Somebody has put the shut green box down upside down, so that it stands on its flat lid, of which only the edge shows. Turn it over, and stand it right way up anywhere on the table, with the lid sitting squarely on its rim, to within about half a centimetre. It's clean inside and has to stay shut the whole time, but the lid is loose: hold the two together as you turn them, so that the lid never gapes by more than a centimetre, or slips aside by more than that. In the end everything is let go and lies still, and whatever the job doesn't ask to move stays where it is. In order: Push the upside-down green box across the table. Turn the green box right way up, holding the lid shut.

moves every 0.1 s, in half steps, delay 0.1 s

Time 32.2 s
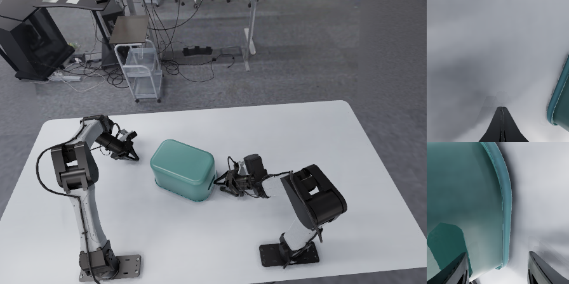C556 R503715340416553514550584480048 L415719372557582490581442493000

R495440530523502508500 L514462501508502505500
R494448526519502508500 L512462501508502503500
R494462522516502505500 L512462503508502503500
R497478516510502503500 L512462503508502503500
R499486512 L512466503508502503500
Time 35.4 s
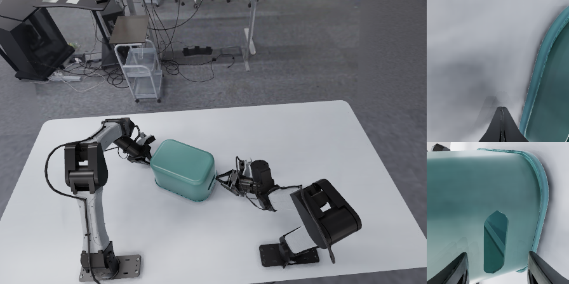C556 R504706342415541533540591491048 L433721366553583484582445484000

R485574483482504496500 L531496495506498497500
R488572481482502496500 L531496493506498497500
R492572477479500490500 L529500488
R494576475475500486500 L527504486
R492564479477500486500 L521510486498500502500
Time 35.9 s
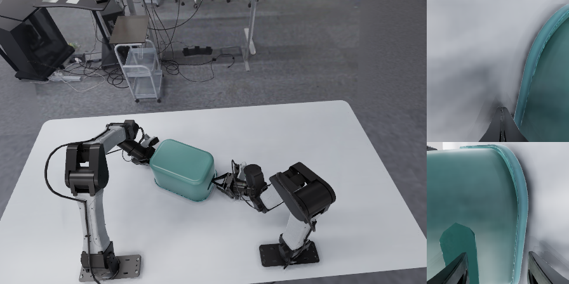C556 R500716342415542532540591486048 L437722366555583488581444483000

R487558485481500486500 L515514483
R485554485483500486500 L514516481494502503500
R485550487485502487500 L514516477494502503500
R489548483497496488500 L510516479494502503500
R485544485509490487500 L510518479492504503500
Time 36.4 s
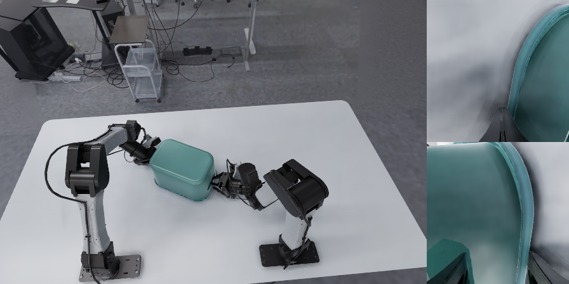C556 R496716343415543530540590485047 L439722366555583489581444484000

R486548481515494483500 L512518477492504503500
R486550477520498480500 L514518479492504501500
R488548479509514485500 L518520477492504499500
R500500500500500500500 L500500500500500500500
R500500500500500500500
